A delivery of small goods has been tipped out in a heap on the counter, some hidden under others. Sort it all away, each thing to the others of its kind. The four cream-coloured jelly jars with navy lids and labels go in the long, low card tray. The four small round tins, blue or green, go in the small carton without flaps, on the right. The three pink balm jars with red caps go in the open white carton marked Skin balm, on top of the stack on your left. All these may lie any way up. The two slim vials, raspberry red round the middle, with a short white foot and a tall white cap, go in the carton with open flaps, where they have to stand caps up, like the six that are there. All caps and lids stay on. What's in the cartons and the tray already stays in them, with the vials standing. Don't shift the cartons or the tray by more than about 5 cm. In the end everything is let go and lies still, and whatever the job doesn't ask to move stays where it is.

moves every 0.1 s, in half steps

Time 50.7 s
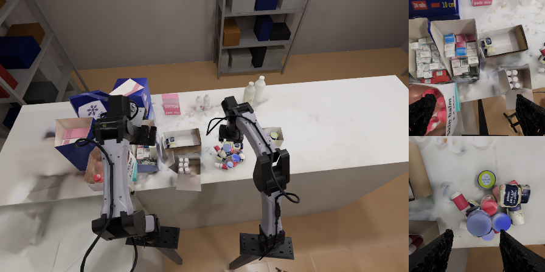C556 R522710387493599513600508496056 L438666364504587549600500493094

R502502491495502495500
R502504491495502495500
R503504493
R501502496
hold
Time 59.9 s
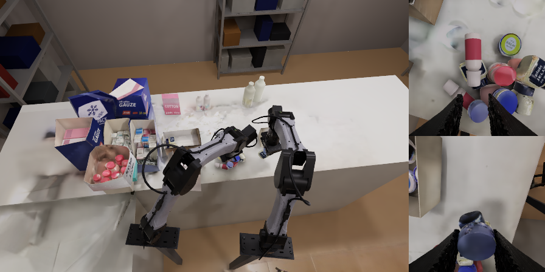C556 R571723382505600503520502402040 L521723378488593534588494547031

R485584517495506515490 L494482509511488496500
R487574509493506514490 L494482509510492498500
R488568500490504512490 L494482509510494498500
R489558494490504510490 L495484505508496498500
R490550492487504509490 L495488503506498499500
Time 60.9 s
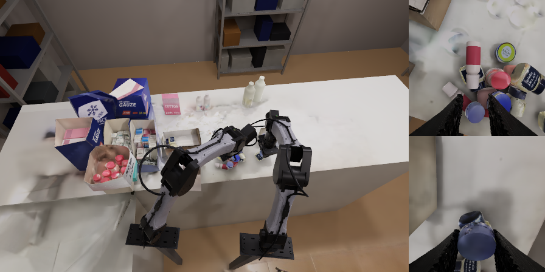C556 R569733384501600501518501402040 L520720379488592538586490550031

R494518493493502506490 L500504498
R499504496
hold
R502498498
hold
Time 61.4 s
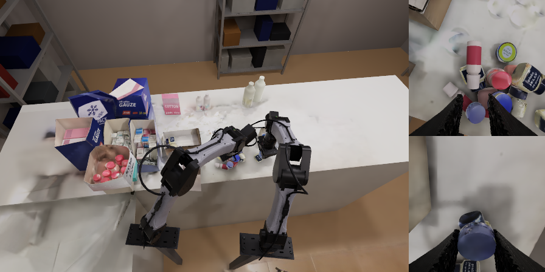C556 R569734383499600500517500402040 L520721379488592538586490550031

hold
hold
hold
hold
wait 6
R501498504
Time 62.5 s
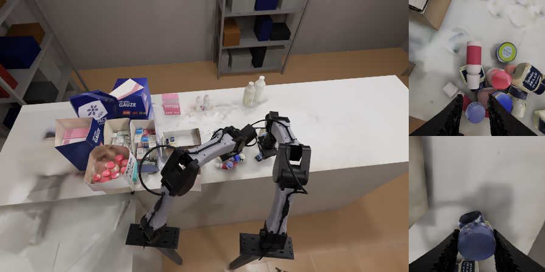C556 R569734383499600499517499402040 L520721379488592538586490550031

hold
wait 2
R500498502502500500514 L501522504499502504500
R500500502502500500512 L501542506496504509500
R500500502502500500509 L498560509494502511500
L496578509491502516500
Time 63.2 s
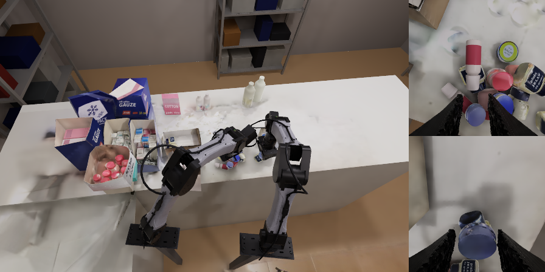C556 R569734383499600499517499402051 L520723379487592537586492550031

L494576511491500516500
L492566512493500514500
R500494500 L495540513496500509500
R500488500 L495520515
R500488500 L497512513
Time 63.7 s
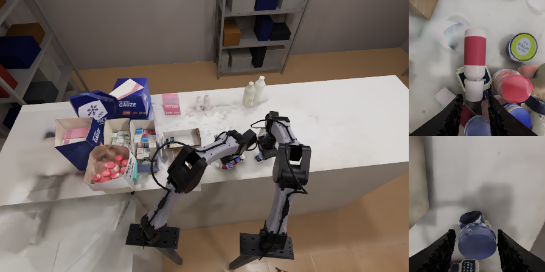C556 R569734383499600499517499402051 L520731380483593534587498550031

R500488502 L494514511
R500488502 L494516509
R500488500 L494516509
R500488502 L493514507
R500488500 L493512506
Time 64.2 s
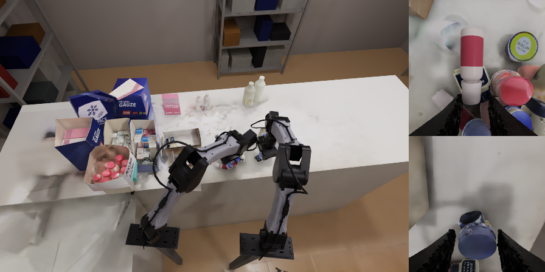C556 R569734383499600499517499402051 L521733380482593533587499549031

R500490500 L493504506
R500490500 L495500505
R500492500 L495498503
R500492500
R500494498
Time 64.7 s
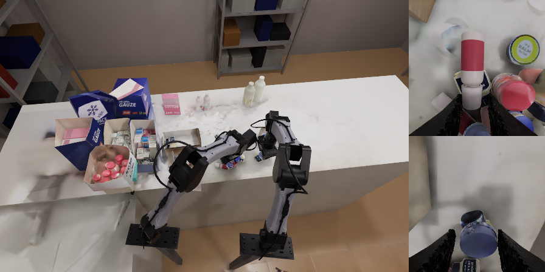C556 R569734383499600499517499402051 L520733381481592533587500549031

R500494498
R500494500
R500494500
R500494500
R500496500
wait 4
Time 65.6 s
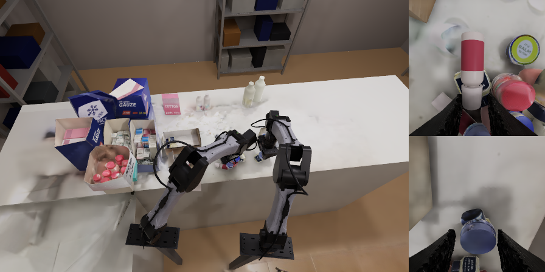C556 R569733383499600500517500402051 L520733381481592533587500549031

R500502500500500500478 L500500498500500500478
R500502500500500500478 L500502498500500500478
R500502500500500500488 L500502498500500500489
R500504500500500500493 L500500498500500500490
R500504500500500500492 L500502498500500500490
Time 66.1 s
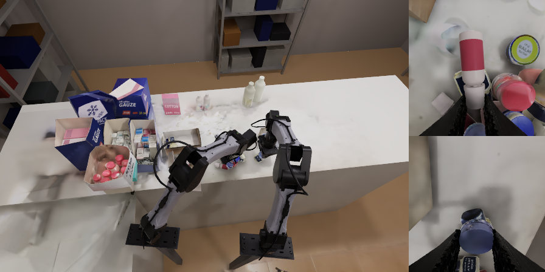C556 R569733383499600500517500402037 L520733381481592534587500549021

R500504500500500500492
R500488500504500499463 L500486498502500498490
R500474500508500498490 L500470498505500495490
R501444506512500500490 L498450498505518503490
R504420509514500499490 L495430497505534513490
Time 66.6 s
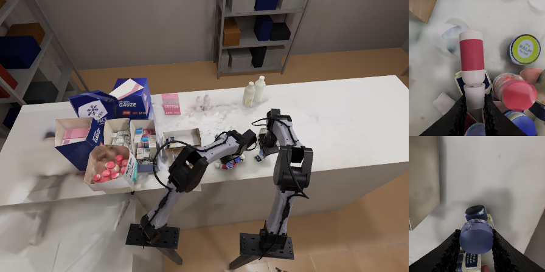C556 R569728384499600504517504402037 L519733381481592534588501547021

R514412538512502500490 L484408493504560532490
R526410568512504500490 L471388488503580546490
R537432590510504500490 L460378484500592559490
R541482590500504500490 L452378475495598566490
R536542578488504502490 L441392469489598576490
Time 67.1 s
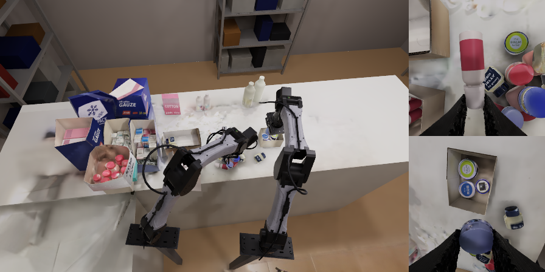C556 R575707402501598521514521403037 L514719379473586543596529503021

R533568573488502502490 L430404467484598581490
R525576552490500502490 L423412465479594586490
R519572535492500502490 L423412463475592589490
R511556514492498502490 L423410463471590590490
R506540511494498501490 L423410461468586592490
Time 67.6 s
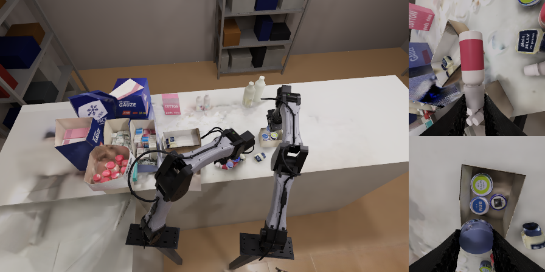C556 R579715411501598519512519403037 L501707374458576550558565450021

R504532507 L416414460462582593490
R504532507 L414418458458580596490
R503536505494496501490 L407432456455576599490
R503538505494496501490 L405442456455572599490
R503534504494498501490 L423472463450564594490
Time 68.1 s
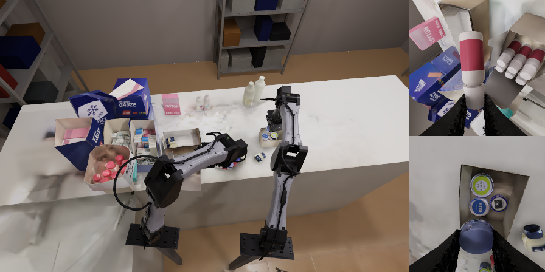C556 R579717411500598518513517402037 L485700367443562554490560421021

R503520504 L441498471447556588490
R501504506 L468508482455544570490
R501494506 L481510488465536556490
R500494502 L493502493477524537490
L497500495485516526490
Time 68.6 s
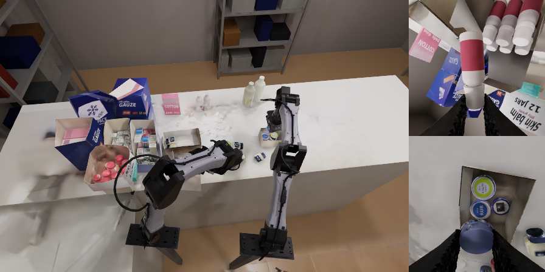C556 R579719412500598518513518402037 L479702365436553555456533416021

R499504496 L499498494491510516490
R499504496 L499496494493508514490
R499504496 L498496492494506511490
R499504496 L499496494494504511490
R499504496 L499498494496504509490
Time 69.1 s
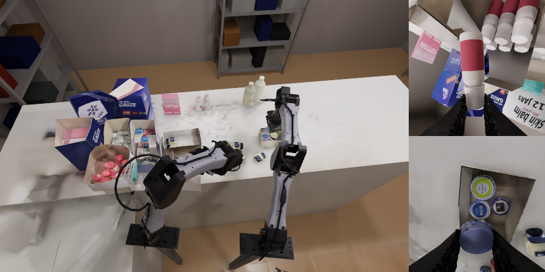C556 R579719412500598517513517402037 L479702364435552556453530417021

L497498495496502509490
L497496496
L497496496
hold
hold
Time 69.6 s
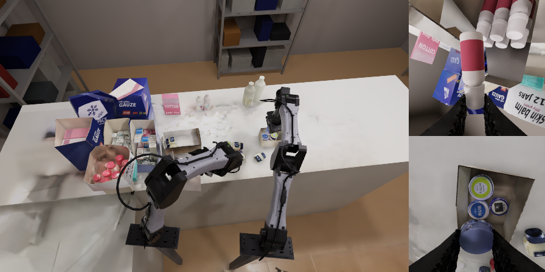C556 R579720412500599517513516402037 L479702364434551555451526417021

hold
hold
R500496500
R500496500
R500496502
R500492502
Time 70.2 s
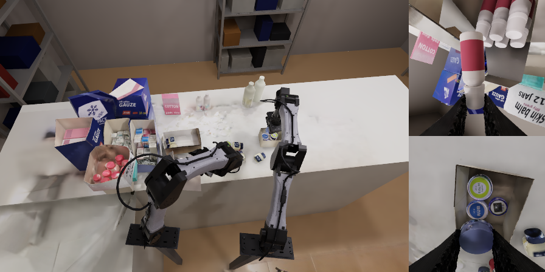C556 R579720412500599516513516402037 L479702363434551555450525417021

R501492504
R501492504
R501492504
R501492504
R501492504
R500492502
R500494502
R500494502
R500494502
R498514500498498500490 L500504502494502493490
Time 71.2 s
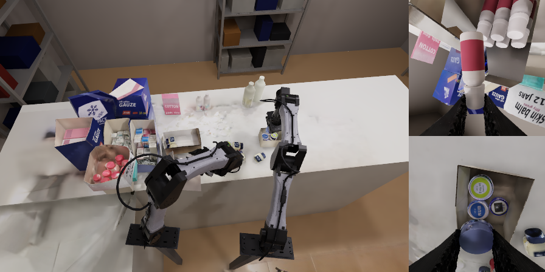C556 R579720412500599516513516402037 L479701364434551555451526417021

R495536497494498499490 L500508502489504488490
R497568496488498500490 L503526505487502495490
R497596495482498502490 L509544506484502501490
R496594499484498503490 L510564508481500508490
R496598499482498504490 L512584510477498515490
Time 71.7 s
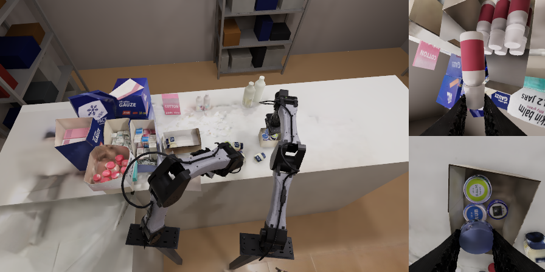C556 R579725411500599513513513402037 L481707364433551554447518417021

R495584495484498503490 L515590511477498517490
R495566495486498503490 L513588512478496515490
R496546499492498502490 L510568510484496509490
R496542499492498502490 L506552507487496505490
R496540501494498499490 L501536504490496500490
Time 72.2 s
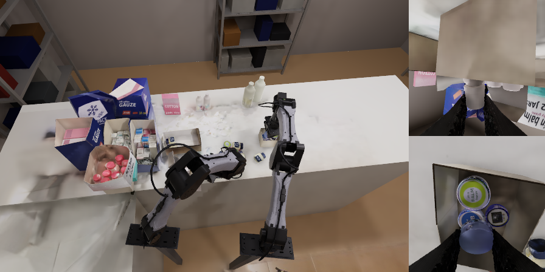C556 R579730411499600510513510401037 L483720366427547549446504416021

R496540501494498499490 L498530502490496500490
R496536501 L498524500491496498490
R498524498 L496520501491496498490
R498514498 L494516499491496498490
R499506496 L494514499491496498490
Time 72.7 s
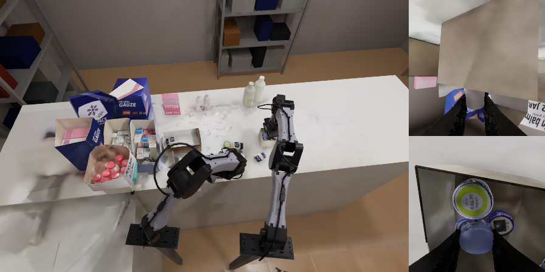C556 R579734412499600508513508401037 L484721366426547549446503416021

R499504496 L494514499493496497490
R501504494 L494514499493496497490
R499500496 L496514499493496497490
R499500496 L496510499494498499490
R499498496 L498508498
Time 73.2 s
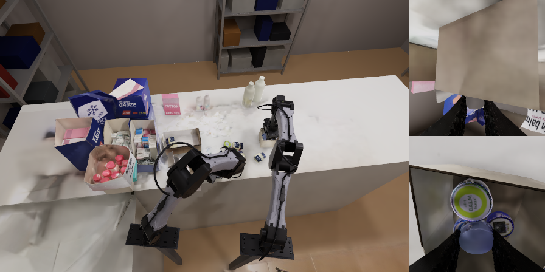C556 R579735411499600508513508401037 L483723367426549546447501415021

hold
R502496498
hold
hold
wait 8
R500498498500500500514 L500500498500500500514
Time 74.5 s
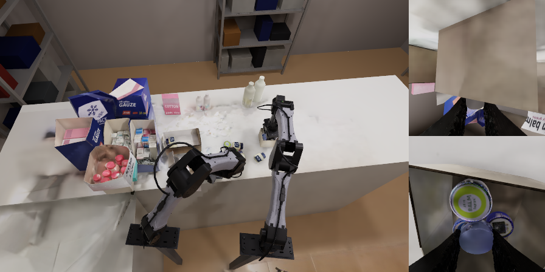C556 R579735411499600507513507401037 L483723366426549546447501415022

R500498498500500500508 L500500498500500500511
R500496500500500500507 L500500498500500500507
R501492504 L500500498
R501492504
R501490504
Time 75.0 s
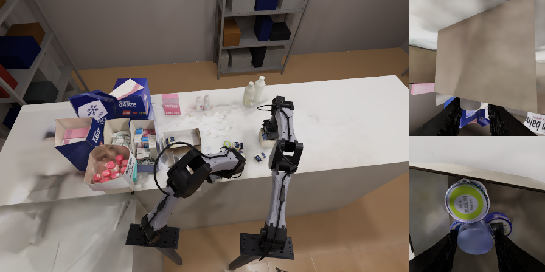C556 R579736411498600506513506401045 L483723366426549546447500415031

R501492504
R501468504506500499500 L500480500505500493500
R501446504510500498500 L500462500510500488500
R500404502520500498500 L502434502515498472500
R501364504528500496500 L509404504517496456500
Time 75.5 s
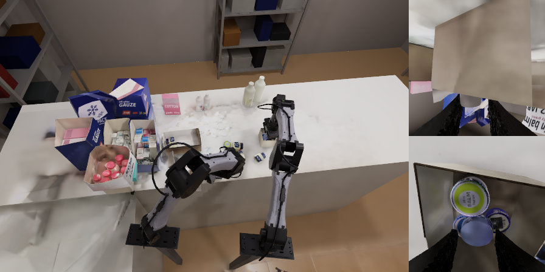C556 R579730411499600510513510401045 L483721366428551547448503415031

R501358504530500496500 L539400523515496434500
R498382502526500497500 L567414537510496420500
R498438498514500497500 L613446563500494402505
R498478498 L646470574494492389505
R498496500 L665484581486488380509
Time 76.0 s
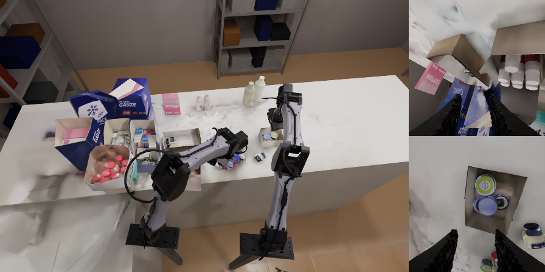C556 R579712412501597523514522403045 L496708375457579544464530412036

R502498500 L678500582477486378507
L684522581465484380509
L689530576458480382506
L677534566455476389509
L666530554454474395507
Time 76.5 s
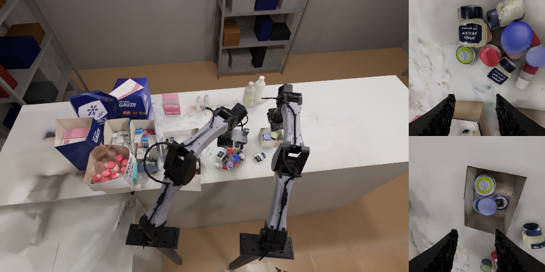C556 R579713411501598522514522403045 L522716390508598520496521402051

L627524531460478414510
R500494502 L598514519470482431506
R500492502 L569490510483490448500
R500494502 L558476513496494460500
L546478513500498471500
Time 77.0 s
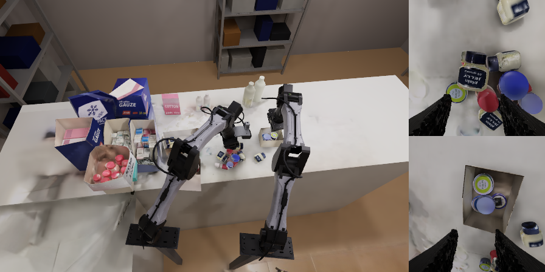C556 R579712411501598522514522403045 L532723392532595505509502400058

L538476515503498477500
R501502504 L534472516506498478500
R501502504 L532474518506498480500
R501502504 L526476515507498484500
R501502504 L519480512506500489500
